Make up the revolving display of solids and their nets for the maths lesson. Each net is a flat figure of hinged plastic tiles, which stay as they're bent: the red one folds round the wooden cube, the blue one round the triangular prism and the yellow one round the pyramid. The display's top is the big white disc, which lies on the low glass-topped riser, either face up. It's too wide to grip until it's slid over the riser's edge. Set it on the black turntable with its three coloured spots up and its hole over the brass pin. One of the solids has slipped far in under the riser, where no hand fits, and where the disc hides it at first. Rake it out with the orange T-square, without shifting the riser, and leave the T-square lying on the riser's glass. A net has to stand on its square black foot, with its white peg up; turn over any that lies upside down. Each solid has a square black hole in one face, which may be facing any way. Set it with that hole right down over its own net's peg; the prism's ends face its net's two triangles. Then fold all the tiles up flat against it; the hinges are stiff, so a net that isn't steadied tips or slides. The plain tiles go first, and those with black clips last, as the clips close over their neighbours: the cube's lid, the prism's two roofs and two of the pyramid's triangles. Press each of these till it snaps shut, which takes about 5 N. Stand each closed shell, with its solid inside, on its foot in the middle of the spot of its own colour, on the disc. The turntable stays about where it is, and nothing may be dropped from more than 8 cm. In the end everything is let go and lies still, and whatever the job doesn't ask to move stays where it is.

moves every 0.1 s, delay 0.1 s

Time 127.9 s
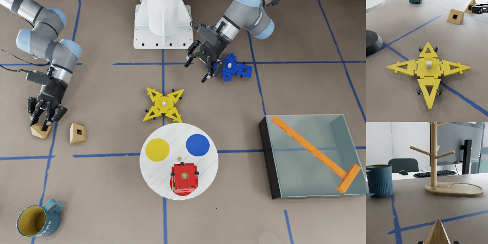C566 R382699327472528408404499529043 L518687379448571452432500573088

R503489509500500500524
R506477518500500500507
R507468523503500499500
R506463524507500498500
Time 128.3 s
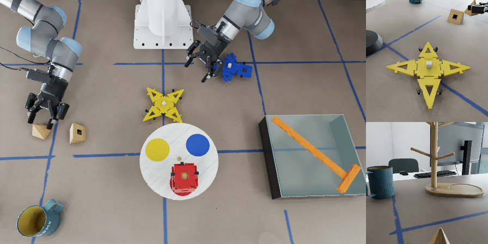C566 R383697329472528408404500529070 L518687379448571452432500573088

R504467518524500493500
R502473513539500488500
R501478506553500484500
R503480503561499480500
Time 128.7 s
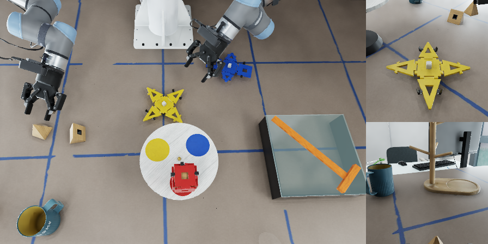C566 R383690333472544415405499531070 L518687379448571452432500573088

R505480502565498478500
R506479501567498477500
R506477501569498476500
R507474500571499475500
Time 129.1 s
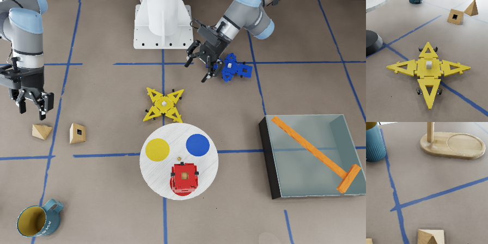C566 R382687333481583448405498531070 L518687379448571452432500573088

R505477499557499479500
R505479499543500483500
R505481498528500487500
R504486498516501492500
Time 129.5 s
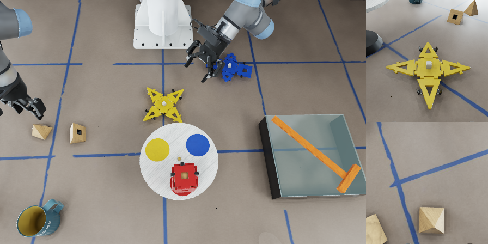C566 R383684333495599490404498529070 L518687379448571452432500573088

R502492499508500496500
R501496500504500498500
R500498500
hold
